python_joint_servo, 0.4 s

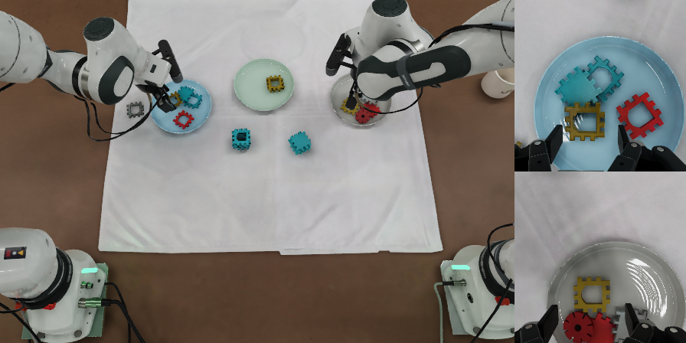R joints 13 25 15 -121 -12 145 -26, 499 -249 59, 0 0 -100, 90 -44 0, 75. L joints 4 26 -25 -133 5 165 46, 512 301 43, 8 -19 -98, -93 -37 -1, 65. Camera -86 26 1031, 34 1 -94, -1 -100 -2
right.servo_j([0.227, 0.439, 0.270, -2.120, -0.212, 2.526, -0.446])
right.gripper.move(0.075)
left.servo_j([0.065, 0.453, -0.430, -2.321, 0.093, 2.877, 0.794])
left.gripper.move(0.065)

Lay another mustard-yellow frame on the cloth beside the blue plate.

left.servo_j([-0.002, 0.534, -0.366, -2.258, 0.120, 2.901, 0.769])
